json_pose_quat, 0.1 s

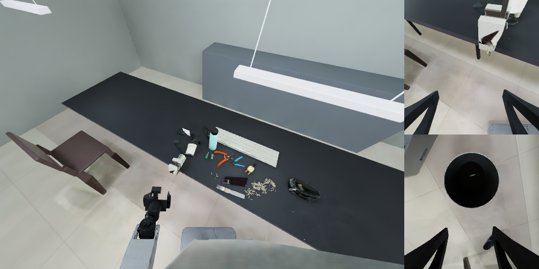R -63 -534 -254, 1 0 -100, 63 -78 0, 58. L 328 299 136, 78 7 -62, -1 -99 -13, 89. Base. Camera 158 61 916, 60 0 -80, 0 -100 0
{"right": {"position": [-0.063, -0.534, -0.254], "rotation": [0.000, 0.943, 0.333, 0.004], "gripper": 0.058}, "left": {"position": [0.328, 0.299, 0.136], "rotation": [0.056, -0.901, 0.035, -0.429], "gripper": 0.089}, "base": [0.000, 0.000, 0.000]}

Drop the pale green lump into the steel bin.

{"right": {"position": [-0.064, -0.534, -0.254], "gripper": 0.060}, "base": [0.000, 0.000, -0.001]}
